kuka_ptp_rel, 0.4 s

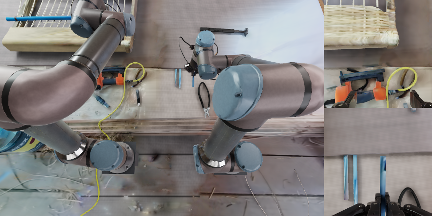R joints 93 -73 122 -141 -91 -172, 480 -124 100, 3 -1 -100, -8 -100 1, 9. L joints 81 -78 101 -115 -90 175, 569 331 250, 2 0 -100, -4 -100 -1, 87. Camera -35 57 999, 32 1 -95, 1 -100 0

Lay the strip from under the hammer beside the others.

R: PTP_REL {A1 2.52, A2 1.54, A3 1.56, A4 -2.99, A5 0.17, A6 2.34}
R: GRIP(0.3)
L: GRIP(87.3)
